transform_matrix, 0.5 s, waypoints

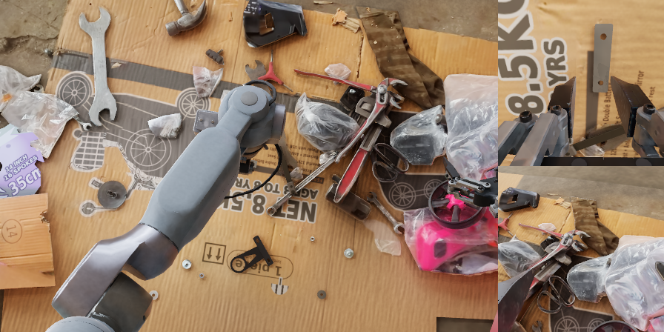R 418 -322 250, 78 22 -58, 26 -96 -2, 101. L 428 68 38, -1 1 -100, 100 -9 -1, 31. Camera 126 42 1218, 24 2 -97, 6 -100 0
right matrix: 0.567 0.263 0.781 0.418 0.138 -0.965 0.224 -0.322 0.812 -0.020 -0.583 0.250; gripper: 0.101
left matrix: 0.094 0.996 -0.009 0.428 0.996 -0.094 0.012 0.068 0.011 -0.011 -1.000 0.038; gripper: 0.031

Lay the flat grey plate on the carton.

left matrix: 0.105 0.994 -0.002 0.436 0.994 -0.105 0.031 0.075 0.030 -0.006 -1.000 0.024; gripper: 0.030
